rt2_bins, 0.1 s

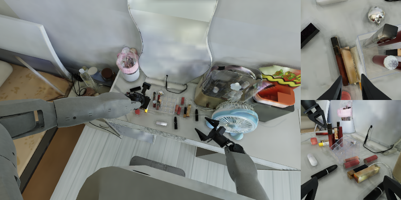R 429 -157 95, 49 87 -6, 87 -49 0, 89. L 487 204 97, 47 -9 -88, -20 -98 -1, 26. Base. Head 15 66. Camera 142 72 931, 39 10 -92, 26 -96 0

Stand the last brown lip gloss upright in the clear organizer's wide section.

0 128 128 128 128 128 128 2 133 131 126 131 141 133 164 128 128 128 128 128
